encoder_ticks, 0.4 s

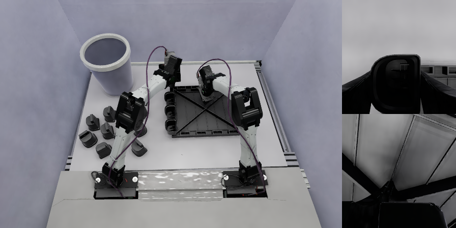R joints 18 127 97 -43 -1 0, 435 -159 22, 27 9 -96, 32 -95 0, 0. L joints -32 134 116 -25 -24 -24, 547 42 125, 79 0 -62, 4 -100 4, 61. Camera -169 45 960, 49 0 -87, -2 -100 -1
2258,3495,3154,1562,2033,2047,0,1687,3569,3366,1767,1771,1779,61

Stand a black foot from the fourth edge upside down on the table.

2259,3520,3134,1552,2034,2050,0,1687,3475,3418,1870,1749,1771,20
